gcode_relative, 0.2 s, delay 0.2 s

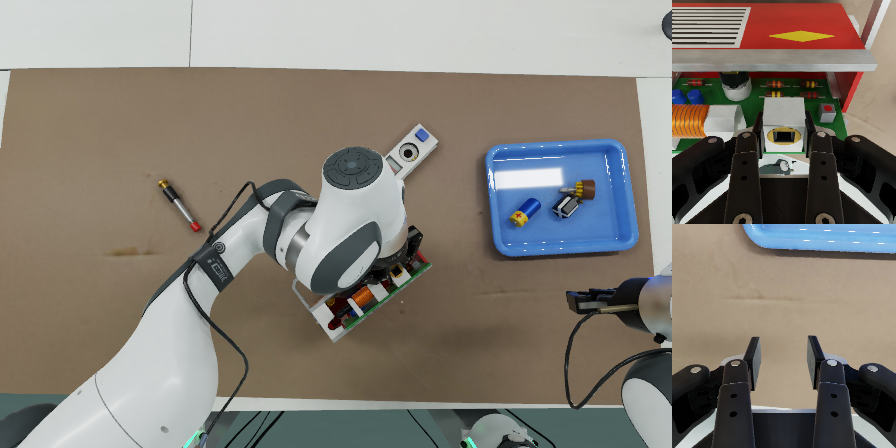R 388 -440 221, 0 0 -100, 10 -100 0, 38. L 430 -121 158, -36 -28 -89, 62 -79 0, 33. Camera 440 -9 867, 11 1 -99, 1 -100 0

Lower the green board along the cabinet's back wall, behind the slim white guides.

T1 G91 G1 X0.0 Y0.0 Z0.0 A0.0 B0.0 C0.0 S38.6
T2 G91 G1 X0.0 Y0.1 Z-5.7 A0.0 B0.0 C0.0 S0.2
